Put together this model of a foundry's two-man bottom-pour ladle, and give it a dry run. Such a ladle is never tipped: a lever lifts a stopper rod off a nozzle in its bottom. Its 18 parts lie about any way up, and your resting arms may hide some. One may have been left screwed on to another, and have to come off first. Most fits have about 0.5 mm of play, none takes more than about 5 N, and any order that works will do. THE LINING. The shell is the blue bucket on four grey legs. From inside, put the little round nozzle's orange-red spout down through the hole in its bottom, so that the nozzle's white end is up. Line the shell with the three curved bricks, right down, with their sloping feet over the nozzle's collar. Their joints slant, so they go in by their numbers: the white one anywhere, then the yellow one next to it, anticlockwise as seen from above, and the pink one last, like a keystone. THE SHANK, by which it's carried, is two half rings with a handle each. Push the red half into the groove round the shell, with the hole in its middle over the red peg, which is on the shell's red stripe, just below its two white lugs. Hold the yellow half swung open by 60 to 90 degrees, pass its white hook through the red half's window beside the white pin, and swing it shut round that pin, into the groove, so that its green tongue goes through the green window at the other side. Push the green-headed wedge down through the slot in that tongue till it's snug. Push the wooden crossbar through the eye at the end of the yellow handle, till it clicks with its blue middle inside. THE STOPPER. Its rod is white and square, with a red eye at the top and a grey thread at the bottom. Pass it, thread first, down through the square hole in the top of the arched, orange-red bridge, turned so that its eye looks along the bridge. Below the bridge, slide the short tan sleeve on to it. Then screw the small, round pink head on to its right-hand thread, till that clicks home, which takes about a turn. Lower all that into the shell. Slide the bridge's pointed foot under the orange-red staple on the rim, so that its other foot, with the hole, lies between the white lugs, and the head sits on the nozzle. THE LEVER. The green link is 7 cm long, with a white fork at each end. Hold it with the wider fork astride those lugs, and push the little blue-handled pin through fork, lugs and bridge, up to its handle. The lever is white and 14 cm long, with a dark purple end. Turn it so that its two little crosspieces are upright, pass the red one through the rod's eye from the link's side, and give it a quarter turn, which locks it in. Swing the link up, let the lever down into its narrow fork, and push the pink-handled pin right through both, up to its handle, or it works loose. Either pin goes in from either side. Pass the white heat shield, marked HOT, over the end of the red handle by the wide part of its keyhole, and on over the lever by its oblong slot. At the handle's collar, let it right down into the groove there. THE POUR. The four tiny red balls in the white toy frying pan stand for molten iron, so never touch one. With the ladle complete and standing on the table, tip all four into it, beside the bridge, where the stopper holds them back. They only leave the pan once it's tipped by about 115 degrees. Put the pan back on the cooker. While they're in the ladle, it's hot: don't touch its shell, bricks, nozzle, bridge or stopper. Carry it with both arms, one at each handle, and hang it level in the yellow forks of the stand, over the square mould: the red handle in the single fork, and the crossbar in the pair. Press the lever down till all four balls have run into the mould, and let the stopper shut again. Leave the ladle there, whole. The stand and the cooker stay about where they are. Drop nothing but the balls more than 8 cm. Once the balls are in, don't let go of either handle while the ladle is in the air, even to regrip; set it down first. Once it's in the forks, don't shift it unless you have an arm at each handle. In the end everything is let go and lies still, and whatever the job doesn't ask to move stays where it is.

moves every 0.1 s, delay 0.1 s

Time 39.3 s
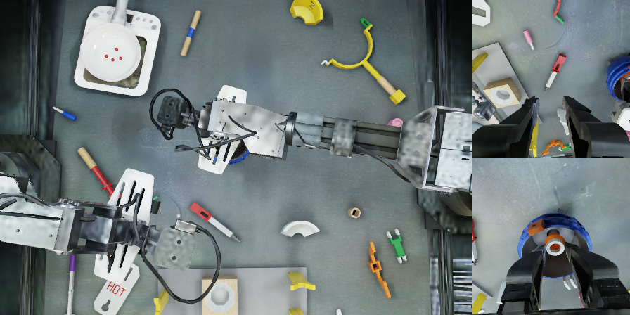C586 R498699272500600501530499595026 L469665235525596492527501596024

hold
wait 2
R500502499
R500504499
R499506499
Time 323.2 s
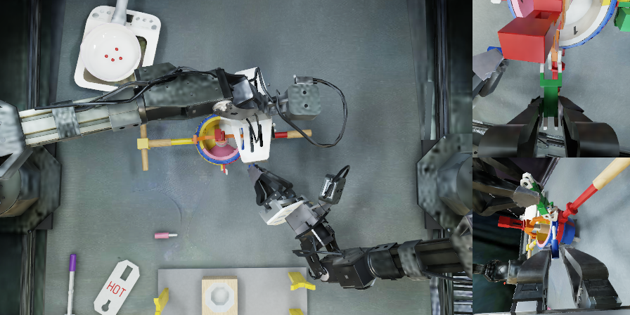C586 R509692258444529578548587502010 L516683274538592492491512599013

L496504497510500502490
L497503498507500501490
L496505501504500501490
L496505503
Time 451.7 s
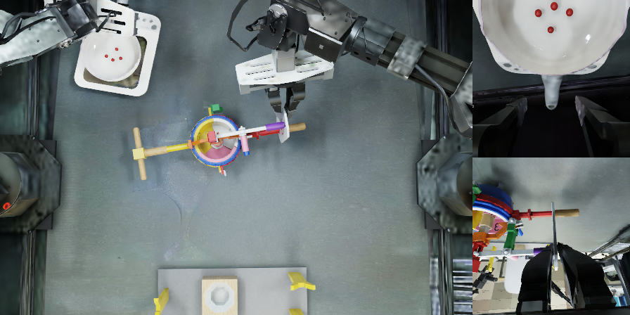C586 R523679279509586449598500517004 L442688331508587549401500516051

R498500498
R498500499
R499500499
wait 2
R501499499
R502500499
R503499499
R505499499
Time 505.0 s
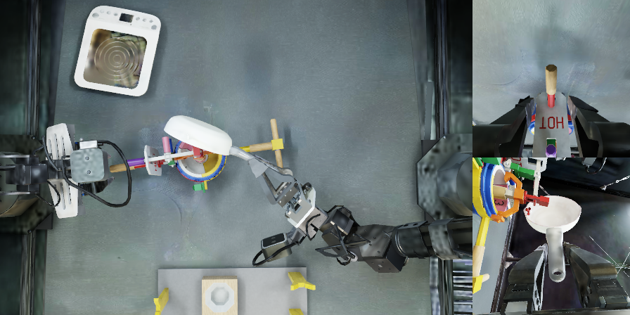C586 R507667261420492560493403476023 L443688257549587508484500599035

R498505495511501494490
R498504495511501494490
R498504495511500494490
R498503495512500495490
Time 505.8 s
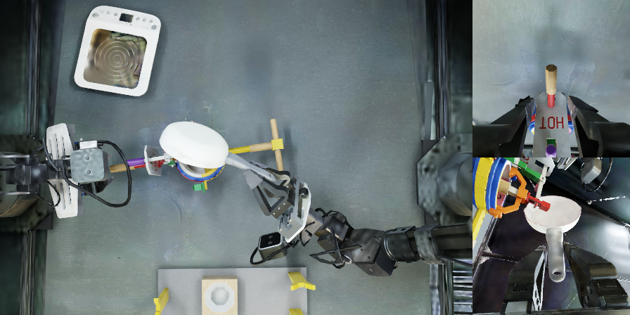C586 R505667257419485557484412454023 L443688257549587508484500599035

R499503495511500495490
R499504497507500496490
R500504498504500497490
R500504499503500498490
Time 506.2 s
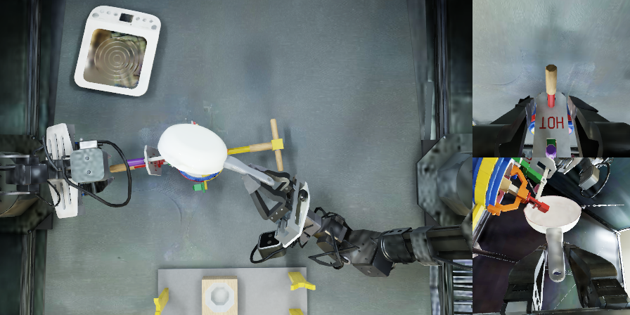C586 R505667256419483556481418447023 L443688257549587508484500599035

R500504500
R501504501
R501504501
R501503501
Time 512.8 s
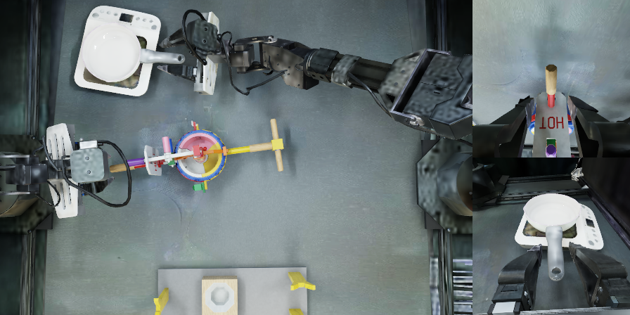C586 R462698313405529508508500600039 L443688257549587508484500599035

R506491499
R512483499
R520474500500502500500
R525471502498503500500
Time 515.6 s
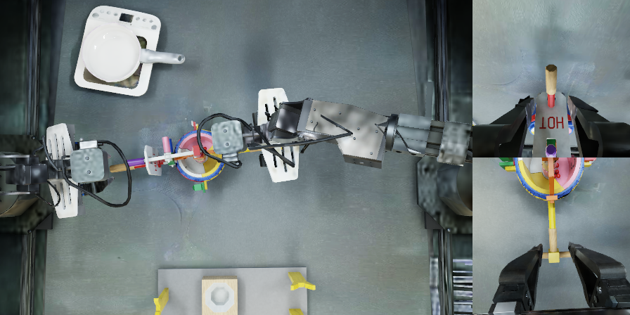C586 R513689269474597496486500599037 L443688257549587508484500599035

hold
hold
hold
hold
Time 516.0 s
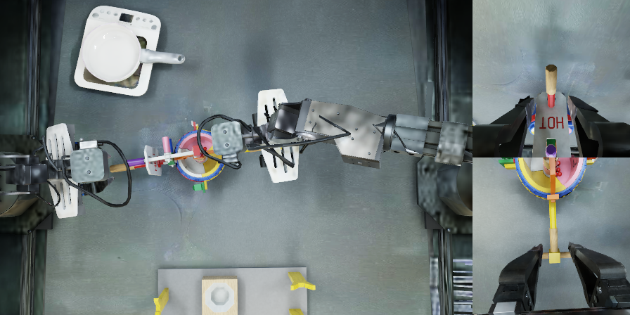C586 R513690269475597496486500599036 L443688257549587508484500599035

hold
R498506500 L504507501
R496513499 L508513501
R495516499 L510519502
R495517498 L509522503
R495515498 L508521503
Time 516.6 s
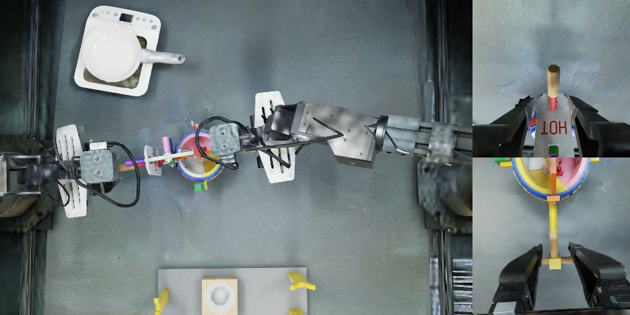C586 R512695268475597496486500599037 L447692257550586508485500599035

R496513498 L507518503
R496510499 L505515503
R497509499 L504513503
R498505500 L501509502
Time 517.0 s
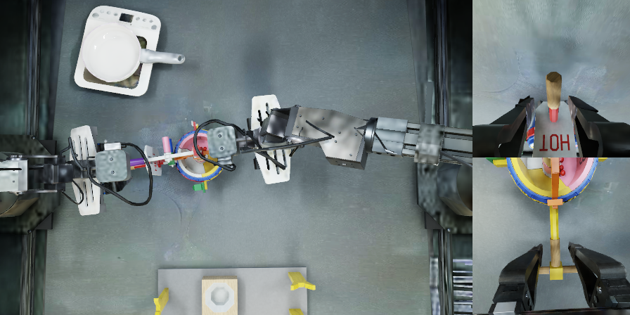C586 R511699268475597496486500599036 L450697258550586508486500599035

R499502500 L499505502
L498503502
L498502501
L497502501
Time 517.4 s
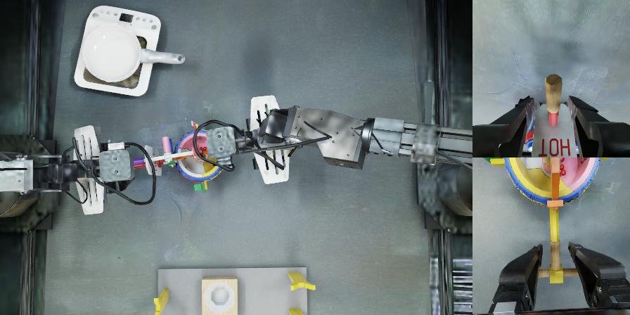C586 R511699268475597496486500599036 L450698258550586508485500599035

L497502502
L498501501
hold
hold
hold
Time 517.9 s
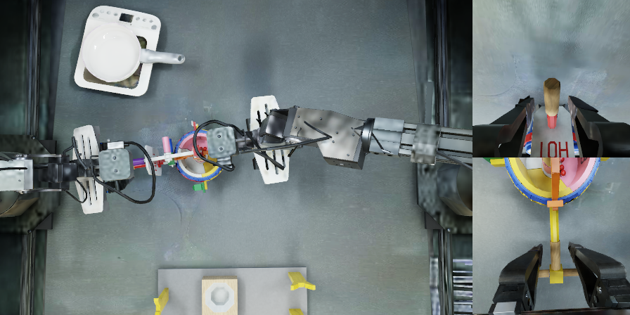C586 R511699268475597496486500599036 L450699258549587508485500599035

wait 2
R500499500500501500464 L500500500500500500465
R500499500500501500464 L500500500500500500465
R499499499500501500478 L500500500500500500479
R499499499500501500488 L500500500500500500487
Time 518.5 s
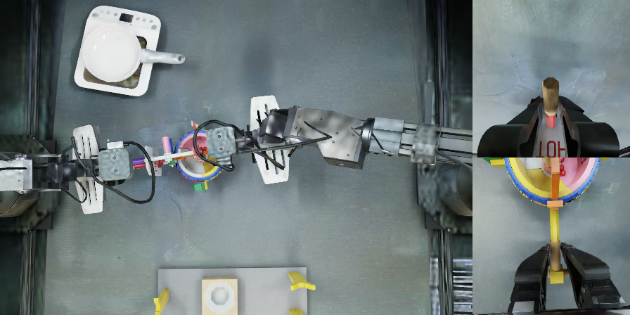C586 R511699268475597496486500599014 L450699258550586508485500599013

R500500499500500500488 L500500500500500500487
R500500500500501500488 L500500500500500500487
hold
hold
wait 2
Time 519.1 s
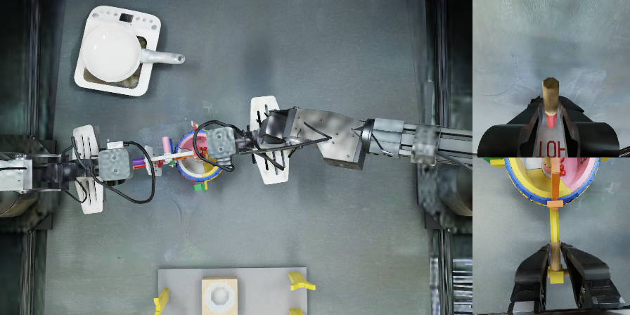C586 R511699268475597496486500599014 L450699258550586508485500599013

R500493499 L500494499
R500486498 L500487498
R500479497 L501480495
R502473496 L502476493
R503469490 L503472486
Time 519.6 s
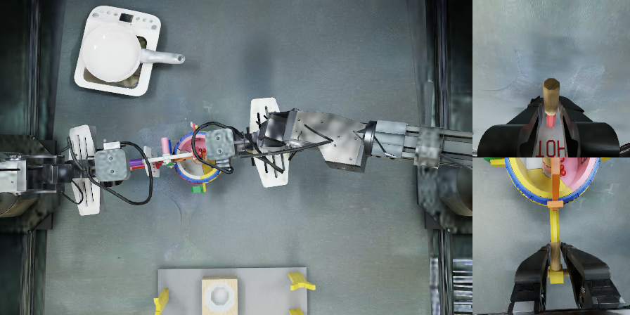C586 R511695266475597496487501599014 L450694257549587508484499599013

R503466483 L504468481499501500490
R503466476 L504469475
R504468472501501501490 L504472472500502500490
R505473468 L505476469500503500490
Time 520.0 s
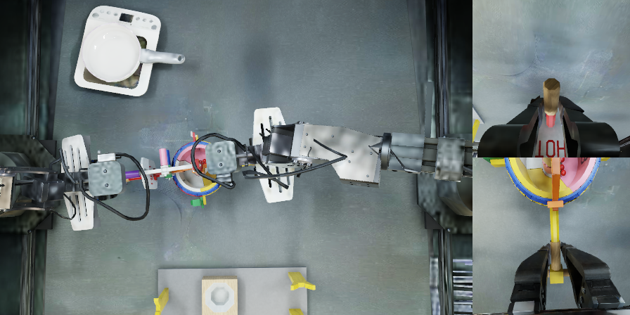C586 R512687259476597496488501599014 L451685251549587507485500599013

R505475466501501501490 L505477467500504500490
R505478465501501500490 L505481466500504500490
R505480463501501500490 L505483465501503500490
R505483462500502501490 L506486464501504500490
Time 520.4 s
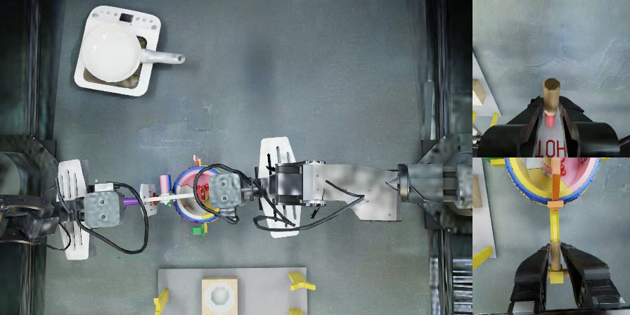C586 R514680245476597497492501600014 L452678239550587506488500599013

R505485461 L505487464500504500490
R505486461500502501490 L505490464501504500490
R505487460501502501490 L505491463501504500490
R505489459500502501490 L505492461500504500490
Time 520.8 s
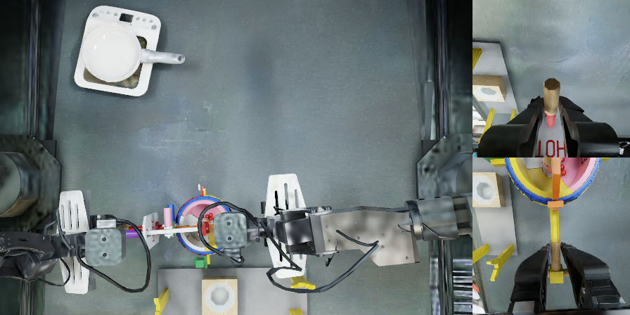C586 R516677230476597498495500600014 L454676227550587504492500600013

R504491459500502501490 L505494461500504500490
R503493459 L504496461500503500490
R502495458500501501490 L504498461500503500490
R502498459 L503500460500503500490
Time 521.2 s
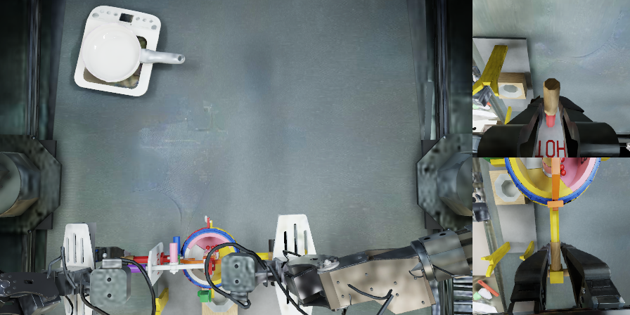C586 R519676216476597499499501600014 L457675215550587503495500600013

R502500459500501501490 L503502460500503500490
R501502462 L503503462
R500503464 L502505464
R500505470 L501506468
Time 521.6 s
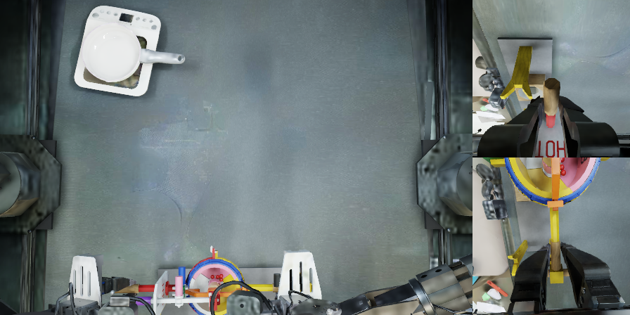C586 R521678205476597500500500600014 L458677204550587502496500600013

R499505474 L501506472
R499506480 L501507477
R498506483 L500507480
R498503489 L499503486
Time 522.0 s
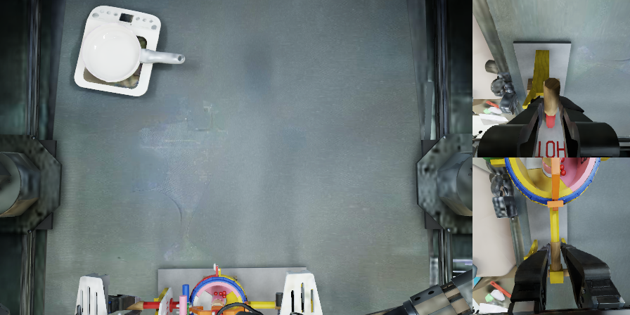C586 R522682197477597500500500600014 L460682196549587503496499600013

R497499494 L498498491
R497497497 L498496494
R498496497 L499495495
R497495496 L498495494
R497495497 L498495495
R497496497 L498496495
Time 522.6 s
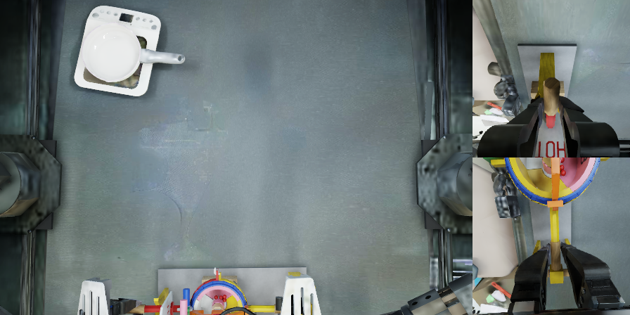C586 R522683195476597500500501600014 L459683195549587502496499600013

R498497498 L499496496
R499498499 L499497497
L500498499
L500498499
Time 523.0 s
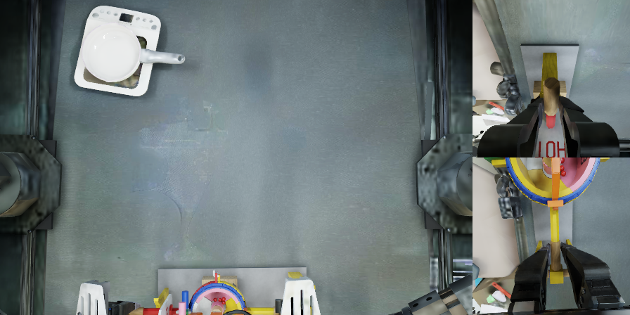C586 R521682195475597499500501600014 L459682194550587502497500600013

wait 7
R500503500 L501503500
R500508500 L501507499
R500511500 L501511499
R500514501 L501514501
R500514503 L501515504
R500514503 L500514504
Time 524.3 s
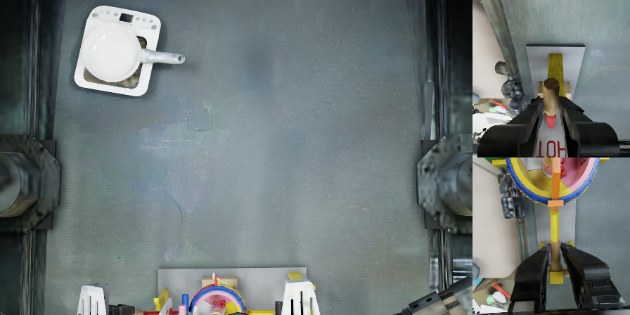C586 R521684193474597498499502600014 L459683192550586500497502600013

R500513504 L500513504
R500512504 L500513505
R500512504 L500512505
R499512504 L500512505
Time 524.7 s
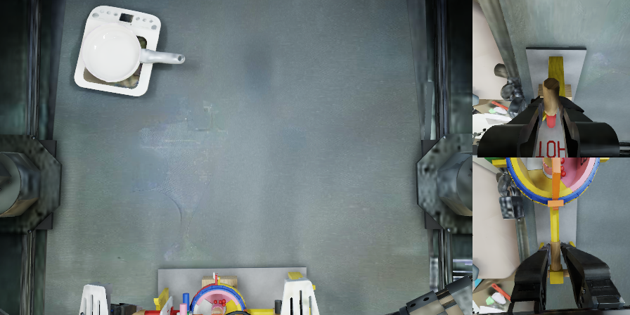C586 R521686193474597498499502600014 L459685192550586500497502600013

R500512504 L500512505
R500510504 L500511504
R500510504 L500510504
R500509504 L500510504
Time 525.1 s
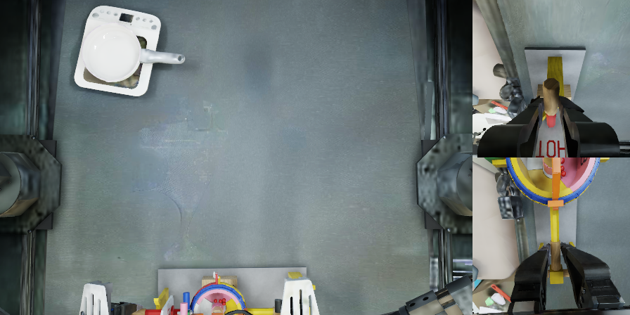C586 R521686193474597498499502600014 L459686192551586500497501600013

R499509504 L500510504
R500509503 L500510504
R500508503 L500510504
R500505503 L500510504
R500503502 L499510504
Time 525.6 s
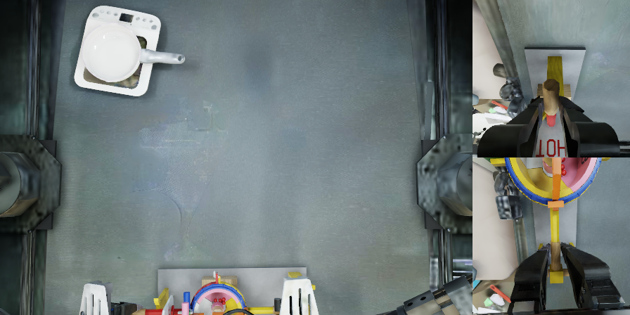C586 R521688194475597499499501600014 L459686192551586500498501600013

R500501502 L499510504
R500501502 L499510504
R500501502 L499511504
R500501502 L499511504
L499510504
R500500502 L499510504
R500499502 L499509505
R500499502 L499509506
R500499503 L499508506
R499499503 L499508506
R499499503 L499507506
R500499503 L499508506
R499499503 L499508506
R499499502 L499509506
R499500502 L500509506
L500508505
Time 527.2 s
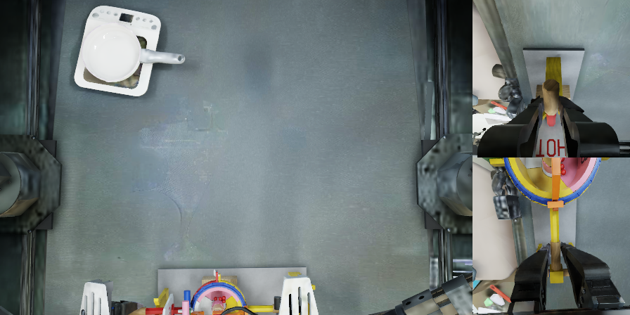C586 R521688194475597499499501600014 L459686193551586500497501600013

L499508505
L499507505
L500507505
L500507504
L499507504
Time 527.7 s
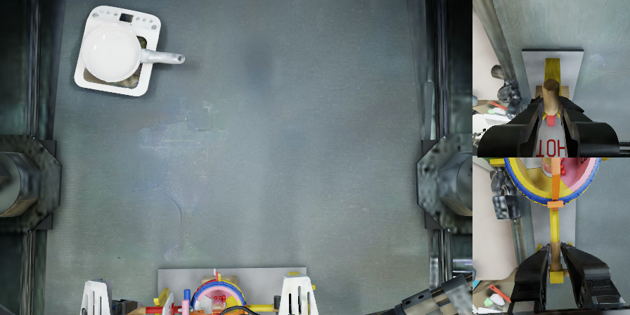C586 R521688194475597499500501600014 L459687193551586500498501600013

L499505502
L500503502
L500502502
L499502501
L499502501
L499502501
R500499499500499500514 L500500501501499500515
R500499500500499500508 L500499500501499500515
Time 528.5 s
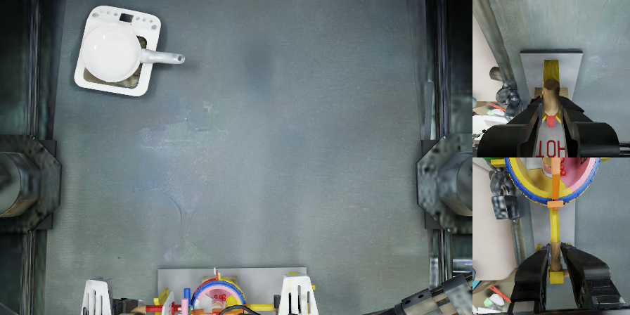C586 R521689195475597499500501600014 L459688194550586501498500600014

R500499500500500500506 L500499499501500500513
R502499495 L500497499
R505489495 L497490498
R508478495 L493484498
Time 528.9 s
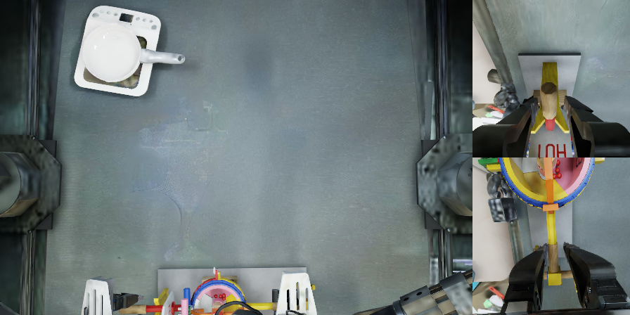C586 R521688196476597500501500600022 L459689194549587503497499600027

R500471503499500503500 L490473498
R492469510498501507500 L490465497
R476479523496504512500 L494459497498500499479
R462488535495506517500 L497456497498500499479
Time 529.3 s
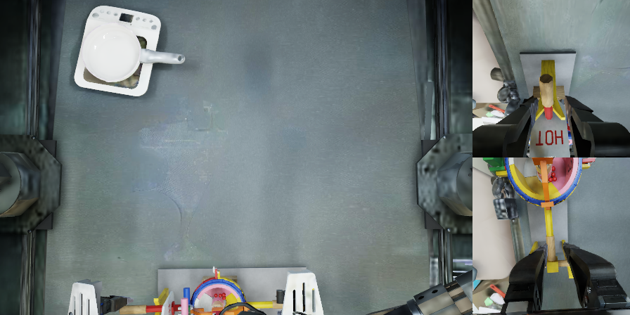C586 R520681198471596499501501600022 L455682194549587503498498600023

R456496543496506519500 L502455497498500499488
R456499544497505520500 L505454497
R457498543497503521500 L510458498
R458498543497502522500 L515461499
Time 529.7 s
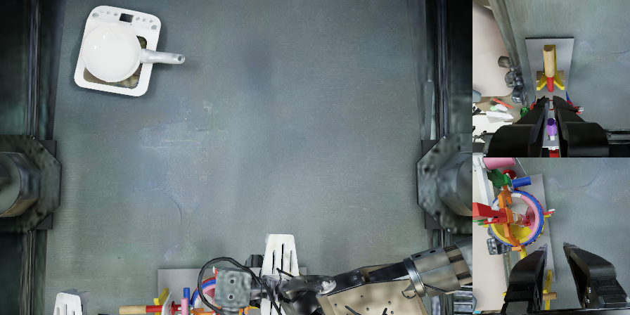C586 R505679213450587497507508599022 L455669193549587502499498600003

R459499544497501524500 L522473502
R460500545498500525500 L527484504
R461504545498497528500 L524495504
R463510544498495531500 L519500502
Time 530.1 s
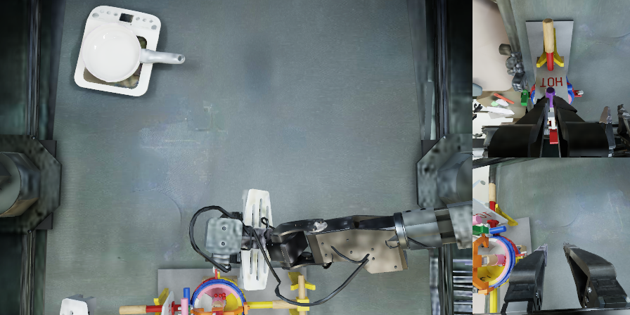C586 R487678231424565494504514599022 L462663194549587502499499600003

R474521533496490533500 L512499501
R483528523493487533500 L507495499
R502537498489482530500 L505494500
R517541481486480527500 L504494500
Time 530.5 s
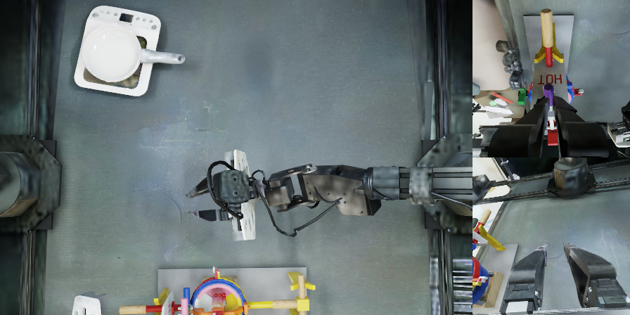C586 R480686241407529478483518597022 L464664194549587502498499600003

R517528480490486517500 L505493500
R511514487494493507500 L505493500
R505506495498498501500 L503495501
R503506499 L502497501
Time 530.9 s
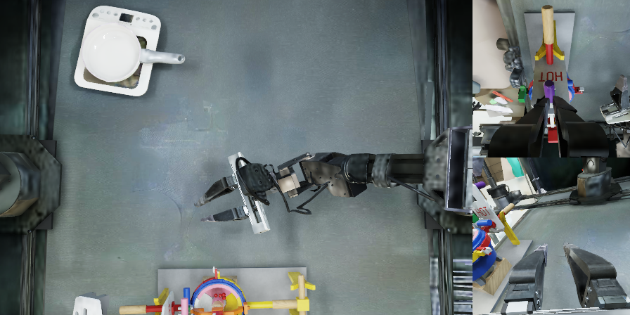C586 R483691236407513464468523592022 L465663194549587501498500600003

R502506500 L501498501
R502507500
R502506500
R501502500
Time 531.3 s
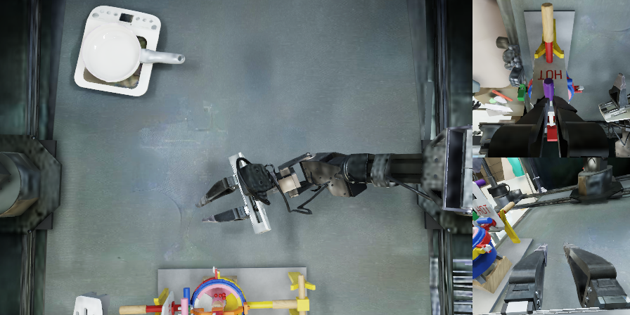C586 R484692236408513464468524592022 L465663194549587501498500600003

hold
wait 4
L501504499
L502508499
L501511500
